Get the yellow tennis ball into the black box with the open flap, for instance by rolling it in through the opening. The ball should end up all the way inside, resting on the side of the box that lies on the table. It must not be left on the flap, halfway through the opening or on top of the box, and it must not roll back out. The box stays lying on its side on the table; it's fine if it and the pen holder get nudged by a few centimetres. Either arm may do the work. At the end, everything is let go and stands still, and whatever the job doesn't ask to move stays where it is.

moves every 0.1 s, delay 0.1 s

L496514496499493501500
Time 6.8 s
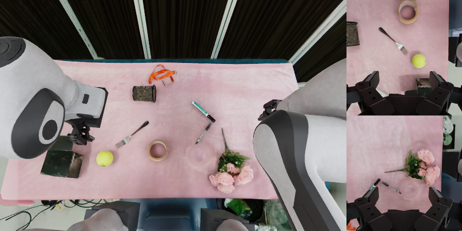C569 R565640286500600503491503400085e554559166 L440642295502600501490502400085e429559176

L492528493497486501500
L491528493497486501500
L489538491496483502500
L488543491496480502500
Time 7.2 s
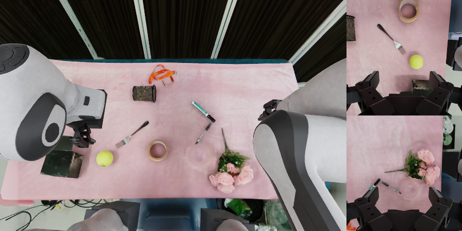C569 R565640286500600503491503400085e554559166 L438647293501600499501499400085e430559177

L490538493496482502500
L489543492496481502500
L489545491495479502500
L491539493496482502500
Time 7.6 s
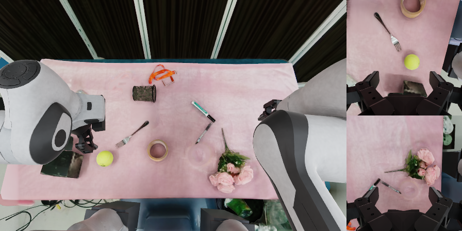C569 R565640286500600503491503400085e554559166 L435656291500600496517496402085e432558179

L491542492495480502500
L491545491495478502500
L493539493496481501500
L492543492496480501500
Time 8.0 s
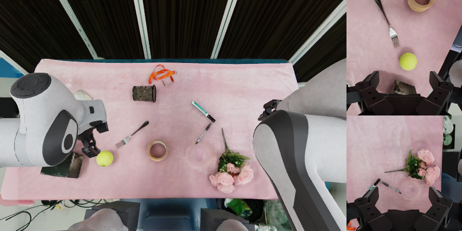C569 R565640286500600503491503400085e554559166 L431668288499600492537493407085e434556184

L492546491495478501500
L494539492496481501500
L494540491495482501500
L495538492496482501500
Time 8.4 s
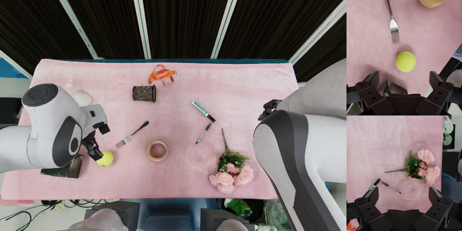C569 R565640286500600503491503400085e554559166 L429677286499599489551491415085e436554191

L495537492496483501500
L496531493497486500500
L498528494497489500500
L499524495498491500500
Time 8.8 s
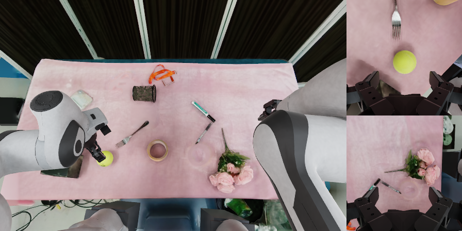C569 R565640286500600503491503400085e554559166 L427685284500599486563489423085e436552198

L500522496498492500500
L500520496498493500500
L500519496498493500500
L500518496499494500500
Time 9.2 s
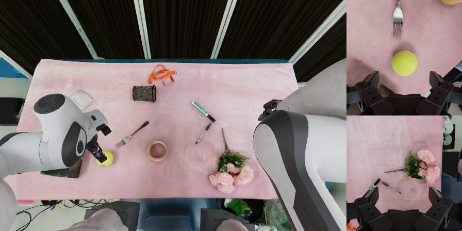C569 R565640286500600503491503400085e554559166 L426690283501599484567488426085e435551203

L500518495499494500500
L501518495499494500500
L501515495499495500500
L501512496499496500500
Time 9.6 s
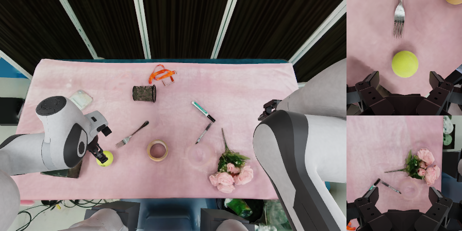C569 R565640286500600503491503400085e554559166 L426692283501599484569488429085e435551206

L501509497499497500500
L501508498499497500500
L501507498500497500500
L501507498500497500500
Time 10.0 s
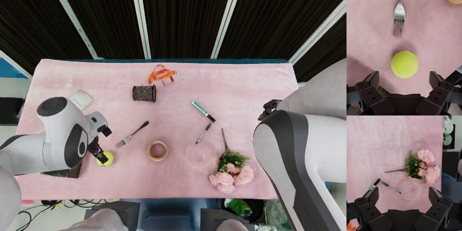C569 R565640286500600503491503400085e554559166 L426693282501599483570487429085e435551208

L501507498
L501506498
L501503499
hold
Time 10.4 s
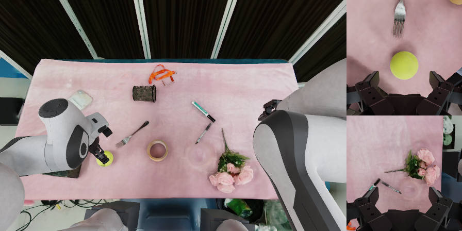C569 R565640286500600503491503400085e554559166 L426695282501599483571487431085e435550209

hold
hold
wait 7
L500512499
L501525498
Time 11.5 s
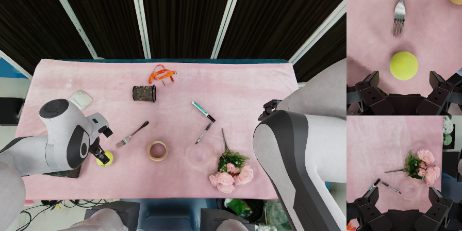C569 R565640286500600503491503400085e554559166 L426695282501599484571487431085e435550211

L501537494
L502546490
L502544489497500500500
L501539491496500500500
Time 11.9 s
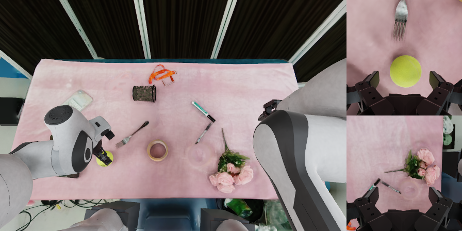C569 R565640286500600503491503400085e554559166 L427703281501599486571489431085e434551217

L500527494497500500500
L498517497
L497509500498501501493
L497505501499502501493
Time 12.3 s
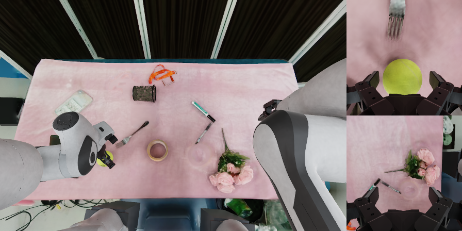C569 R565640286500600503491503400085e554559166 L427710279503599484572487432085e432552227

L497503502499502501494
L497503502
L498503501
L499504500
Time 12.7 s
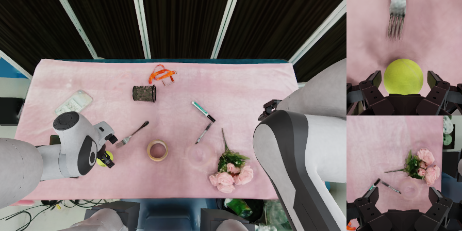C569 R565640286500600503491503400085e554559166 L427710279502599484572488431078e432552228

L500504500
L500503500
hold
hold
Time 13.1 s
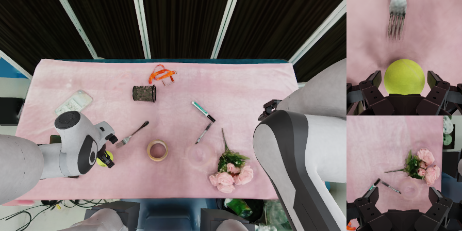C569 R565640286500600503491503400085e554559166 L427711279501598483571487431078e431552230

L500499500501500500460
L500498500501500500460
L500498499500500500460
L500499499500500500460
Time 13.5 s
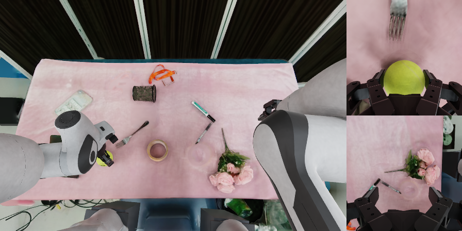C569 R565640286500600503491503400085e554559166 L427711280501599483571487431062e431552230

L500499498500500500460
L500499498500500500460
L500499498
L500499498
L500499498
L500499498
L499487498498500500490
L498476498496500500490
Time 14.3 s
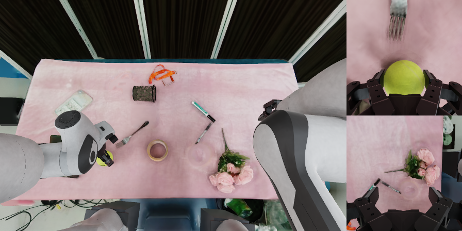C569 R565640286500600503491503400085e554559166 L427711280501598483571487431062e431552229

L494459496496496498490
L490445498498492496490
L483437494501487493490
L478436489503484491490
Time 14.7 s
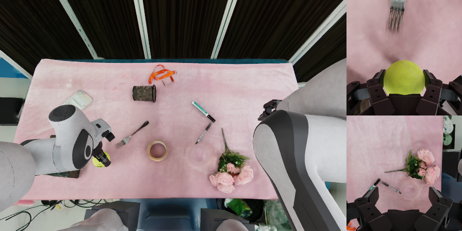C569 R565640286500600503491503400085e554559166 L425703278503597477574482435062e433551220

L472442481505483488490
L470449475506482487490
L470461471507483487490
L473471470508484487490
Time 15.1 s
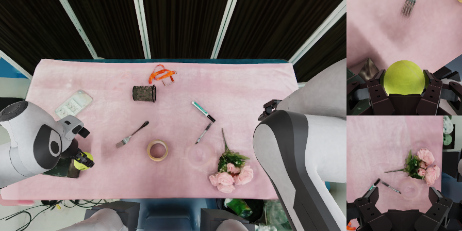C569 R565640286500600503491503400085e554559166 L412686272516597481585477453062e437552197

L480480476507488489490
L480486476507489490490
L478489475507489490490
L479492477507491491490
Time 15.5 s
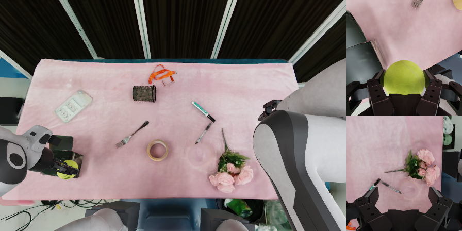C569 R565640286500600503491503400085e554559166 L404682265525596489589472465062e440555188

L476496475508491492490
L474500473509490492490
L478501476508492493490
L478508475509491494490
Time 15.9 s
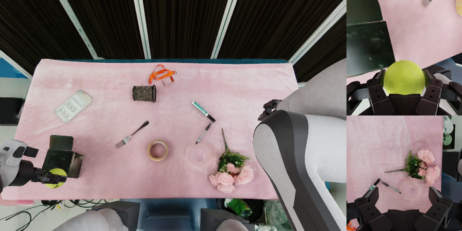C569 R565640286500600503491503400085e554559166 L394681257534594500592467477062e443556186

L477514475509490494490
L479516479508491495490
L481524480507491496490
L484529483506492496490
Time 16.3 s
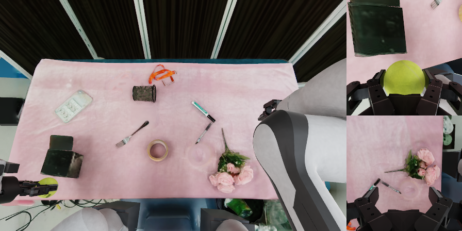C569 R565640286500600503491503400085e554559166 L388684251537592510592465486062e442556186

L488530486505494497490
L491527489505495496490
L495524494505496497490
L497521497505497498490
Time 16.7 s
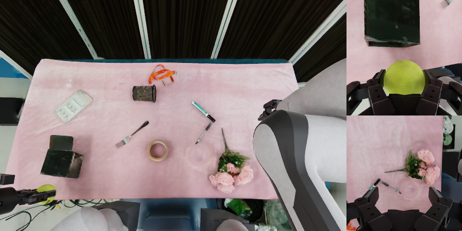C569 R565640286500600503491503400085e554559166 L385691246538591517593463493062e437554190

L499518500505498499490
L501515502505499499490
L502513503505500499490
L502513504504500499490
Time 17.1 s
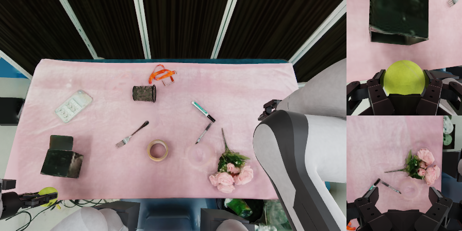C569 R565640286500600503491503400085e554559166 L384696244537591520593463495062e433553193

L501513504504500500490
L501512504504500500490
L501510504503500500490
L501507504503501499490
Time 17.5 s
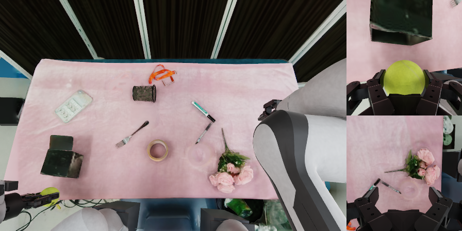C569 R565640286500600503491503400085e554559166 L384699244537590522593463497062e430552195

L501505504503501499490
L501503504503502499490
L500503504503502500490
L500503505503502500490
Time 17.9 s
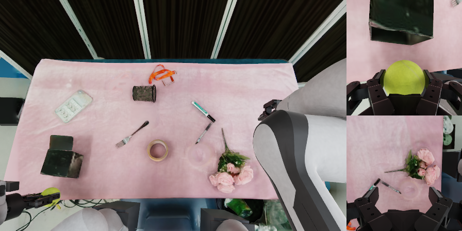C569 R565640286500600503491503400085e554559166 L384699244537590522593463497062e429552196

L500503504
L500502502
hold
hold
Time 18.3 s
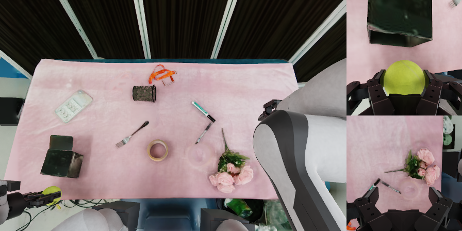C569 R565640286500600503491503400085e554559166 L385700245537590524593463494062e428552196

L498499500
L498499500
L498499500
L498499500
hold
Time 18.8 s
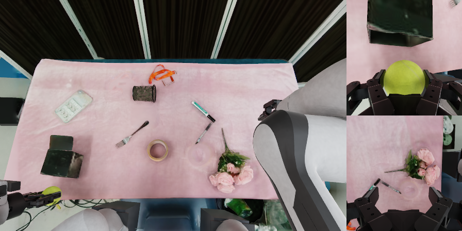C569 R565640286500600503491503400085e554559166 L384700245537590524593463494062e428552197

hold
hold
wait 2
L500503508
L500507517500500501490
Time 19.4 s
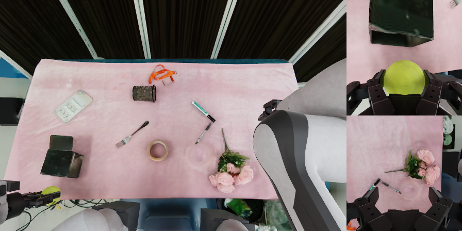C569 R565640286500600503491503400085e554559166 L384700245537590524593463495062e427552198

L500514524
L499520527498501503490
L499524522497502503490
L498525516496502502490
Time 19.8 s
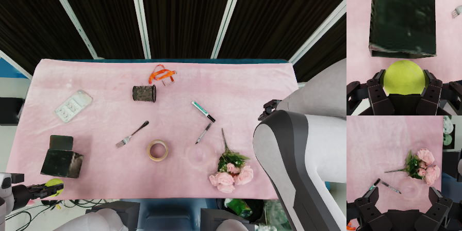C569 R565640286500600503491503400085e554559166 L385702253536589527593464495062e423552202

L497523509496502501490
L496520505497502501490
L496514501
L497509499
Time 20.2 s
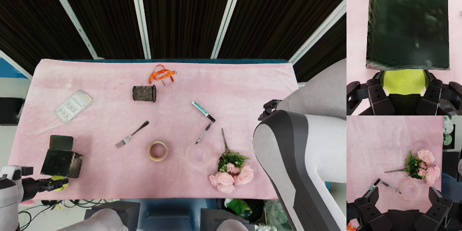C569 R565640286500600503491503400085e554559166 L385709257535590525594466494062e416552216

L498504499499500501514
L499501500500500500512
L500499501501500500512
L500499502501500500506
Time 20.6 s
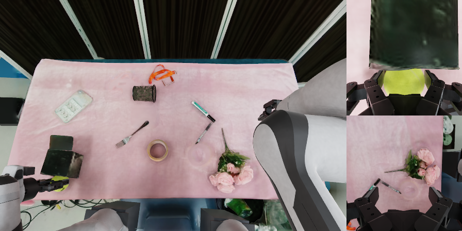C569 R565640286500600503491503400085e554559166 L384711257535591523594466494071e415553221

L501499502
L502499502
L502499502
L501499501
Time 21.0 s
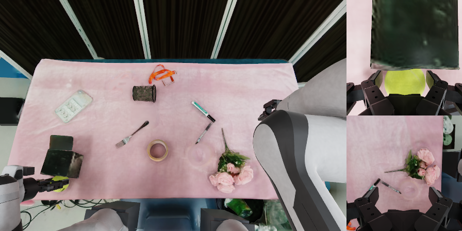C569 R565640286500600503491503400085e554559166 L384710257534591524594466494074e415553221

hold
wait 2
L501498492
L500497483
L500497473
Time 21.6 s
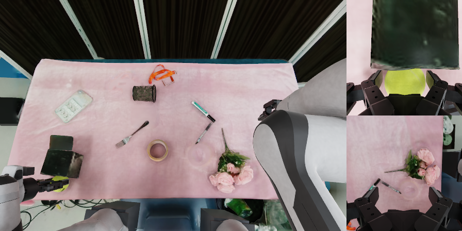C569 R565640286500600503491503400085e554559166 L383711256534591524594466494074e415553220

L501497466
L502496465
L503494468502499499500
L503493477502500498500
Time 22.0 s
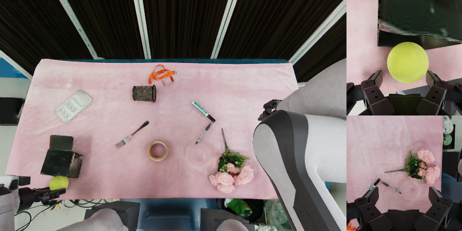C569 R565640286500600503491503400085e554559166 L381711247534591522594466495074e414552217

L503493484502500497500
L503493493502500497481
L503494497502500497481
L502495499501501498466
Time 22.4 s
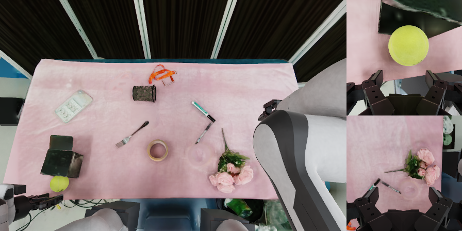C569 R565640286500600503491503400085e554559166 L381710242536590523593464495064e415552213

L501496499501501498481
L501496503501501499469
L501496506501501499483
L502496512501501499486
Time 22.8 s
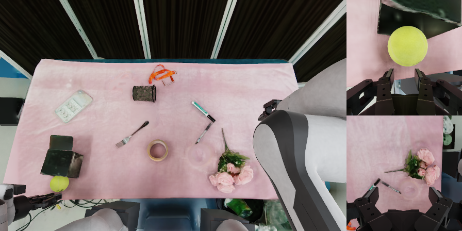C569 R565640286500600503491503400085e554559166 L381710242536590524593464495023e415552213

L503497518
L503492521
L504487521
L502483521
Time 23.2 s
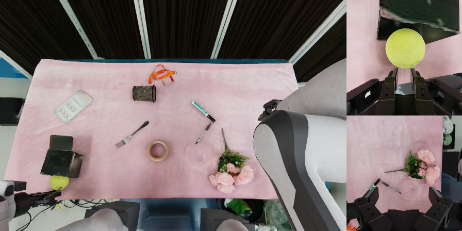C569 R565640286500600503491503400085e554559166 L381710245537590524593464494022e415552214

L500480522
L499479524
L498479525
L498481525
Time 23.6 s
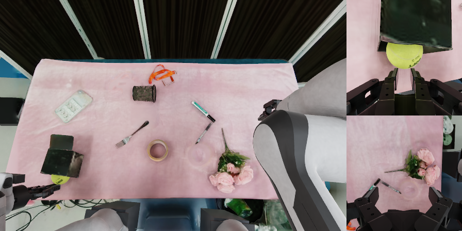C569 R565640286500600503491503400085e554559166 L381705253537590525593464494022e417552211

L499483525
L500483519
L502483514
L502485502
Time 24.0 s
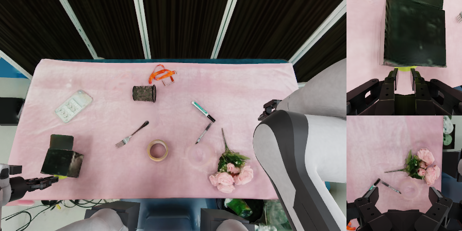C569 R565640286500600503491503400085e554559166 L380702258537589525593464493022e418552209

L502487492
L501491485
L501494482e513500484
L503496482
